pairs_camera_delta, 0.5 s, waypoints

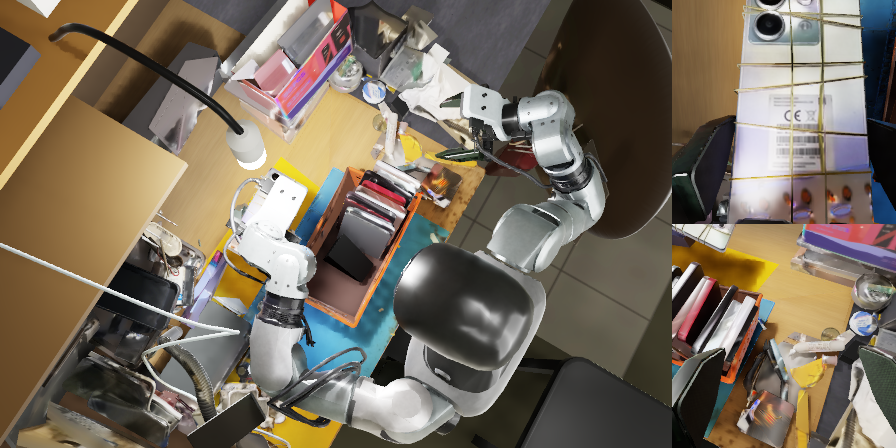R 176 -153 1008, -81 5 59, 13 -96 26, 82. L -115 -2 1018, -6 -19 98, 85 50 15, 76. Camera 1142, 0 -20 -98

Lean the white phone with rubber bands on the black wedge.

L: position x=+36 y=+31 z=-59 rotation rx=-8.3 ry=-3.3 rz=+34.4 grip=-41
